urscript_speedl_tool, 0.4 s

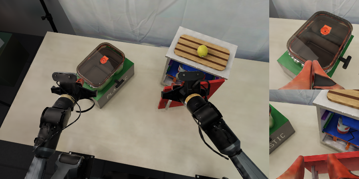R 163 644 319, -14 65 74, 99 10 11, 32. L -210 665 346, 11 55 83, 99 -2 -11, 0. Camera 970, 0 90 43, 100 0 0

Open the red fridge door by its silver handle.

speedl(in_tool([0.024, 0.037, 0.143, -0.16, -0.26, 0.00]), a=5) # right
rq_move(172) # right
speedl(in_tool([0.065, 0.012, 0.072, 0.05, -0.22, -0.03]), a=5) # left
rq_move(255) # left
